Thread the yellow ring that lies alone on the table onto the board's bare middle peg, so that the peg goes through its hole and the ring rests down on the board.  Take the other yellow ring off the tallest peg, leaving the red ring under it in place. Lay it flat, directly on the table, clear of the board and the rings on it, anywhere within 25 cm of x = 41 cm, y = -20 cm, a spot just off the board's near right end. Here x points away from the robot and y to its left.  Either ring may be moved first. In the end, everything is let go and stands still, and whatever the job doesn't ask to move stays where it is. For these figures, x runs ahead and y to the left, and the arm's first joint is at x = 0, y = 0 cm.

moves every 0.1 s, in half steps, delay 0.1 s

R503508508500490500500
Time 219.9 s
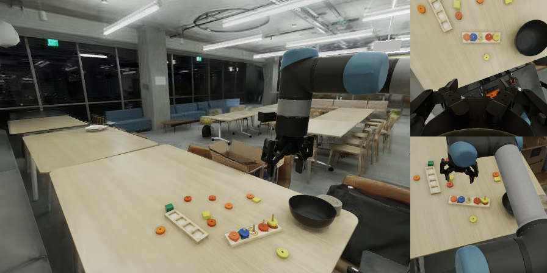C514 R556561370498600500594502535085

R503518517500482500500
R509542540500458500500
R513568563501436498500
R522600591501410498500
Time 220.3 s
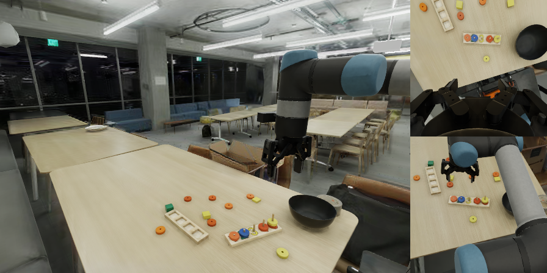C514 R557562373498600500590502543085

R527624612499390497500
R531640627499372497500
R535650636499362497500
R535656640499356497500
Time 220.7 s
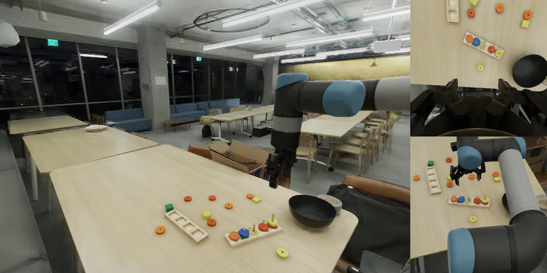C514 R559575386498600500564501576085

R536660643499354497500
R534670633501360498500
R532680623501368498500
R528688592501390498500
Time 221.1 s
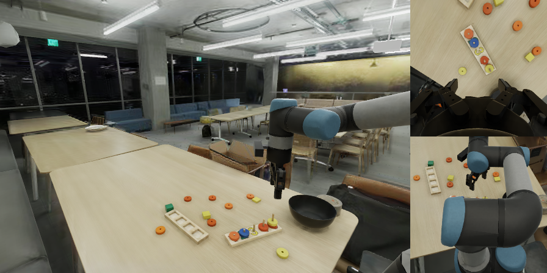C514 R562593403499600500511500599085

R522690564499410497500
R516668535499438497500
R510644516499462497500
R507610504498478499500
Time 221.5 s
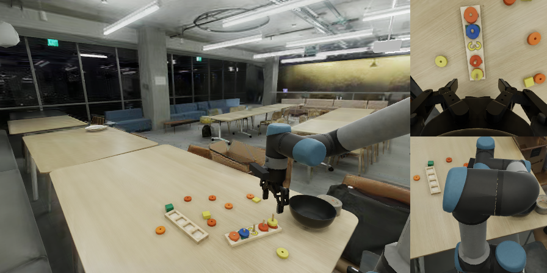C514 R565614413500600501472499596085

R505584498498490499500
R504556496
R505536494
R504522493
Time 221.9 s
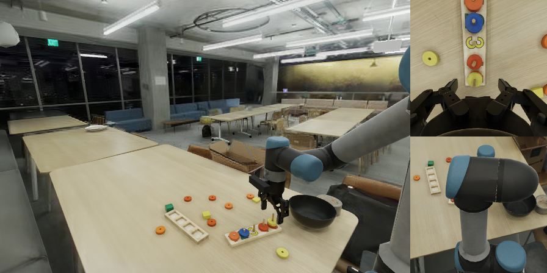C514 R565625414500600501465499594085

R504514493
R504510493
R503508495
R503508495
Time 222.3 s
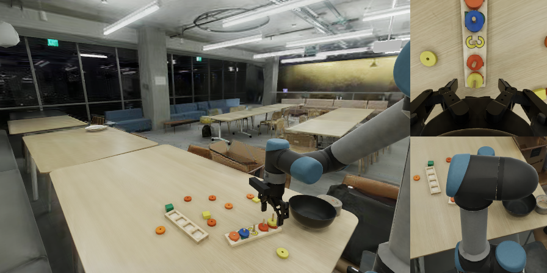C514 R565626413500600501465499594085

R502506496
R501502498
R501500498
hold
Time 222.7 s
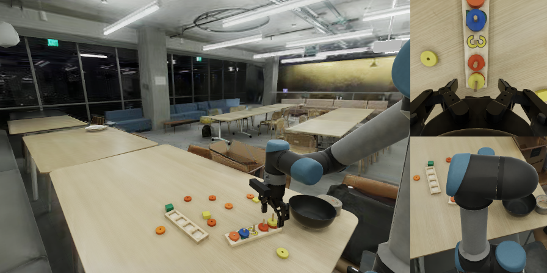C514 R565627413500600500465500594085

hold
R501498498500500500460
R503498495500500500460
R503498495500500500460
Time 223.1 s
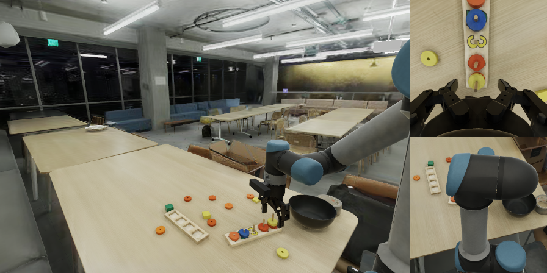C514 R565627412500600500465500594084

R502498496500500500460
R501498498500500500460
R501498498500500500460
R500498500500500500460
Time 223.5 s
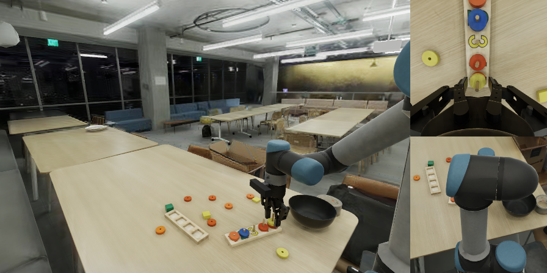C514 R566627412500600500465501594044

R500500500500500500460
R500500500500500500467
R500500500500500500467
R500486500500500500467
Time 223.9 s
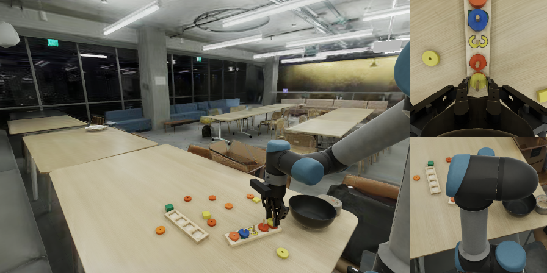C514 R566627412500600499465501594033

R500474500
R500446500
R501424503
R504388496
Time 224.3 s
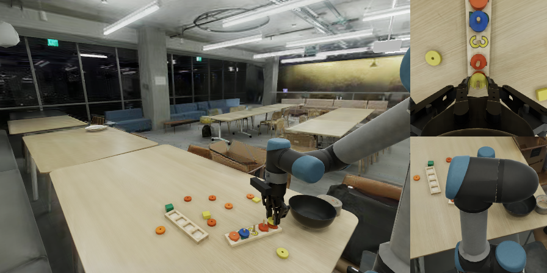C514 R566624411500600499465501594033

R511362487
R534382441
R554410395
R563484377
